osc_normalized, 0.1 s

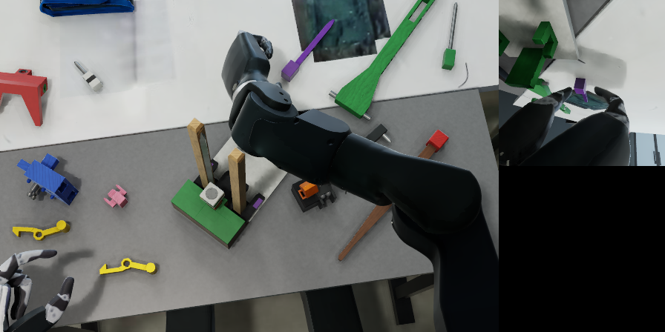R 595 -49 37, 28 -57 -77, 77 61 -17, 32, tips 20 91 173, 21 142 190, 2 93 123, -16 98 125, -34 101 121. L 319 250 155, 46 -88 -9, 77 35 53, 33, tips 12 89 170, 14 143 182, 20 94 118, 37 92 111, 53 94 119. Camera 182 26 1018, 27 -3 -96, -11 -99 0

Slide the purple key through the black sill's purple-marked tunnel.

[0.007, -0.028, -0.015, -0.034, -0.009, -0.005, 0.17, 0.000, 0.000, 0.000, 0.000, 0.000, 0.000, 0.000, 0.000, 0.000, 0.000, 0.000, 0.000, 0.000, 0.000, 0.000, 0.000, 0.000, 0.000, 0.000, 0.000, 0.000, 0.15, 0.000, 0.000, 0.000, 0.000, 0.000, 0.000, 0.000, 0.000, 0.000, 0.000, 0.000, 0.000, 0.000, 0.000, 0.000]
